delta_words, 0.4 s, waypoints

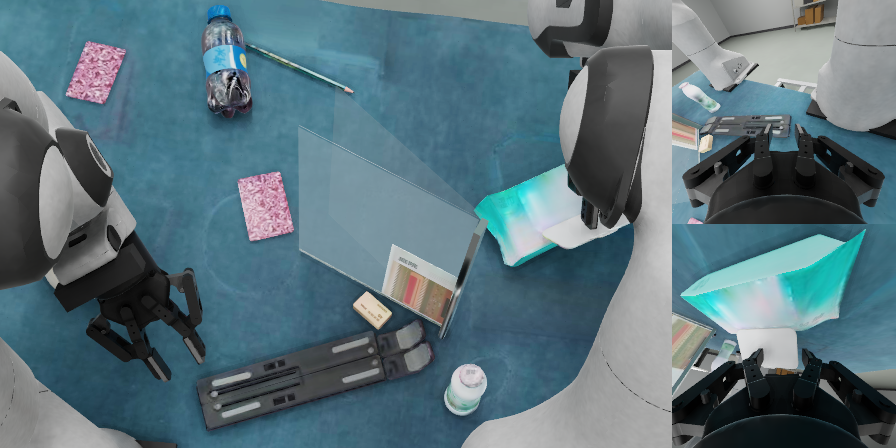R 332 1138 445, -1 69 -73, 98 16 13, 61. L -179 1147 276, 47 60 -64, -88 25 -40, 36. Camera 1219, 0 93 36, 100 0 0

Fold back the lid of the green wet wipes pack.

R right 5 down 6 near 14 tipaway 2 tipleft 1 close 1 L open 1
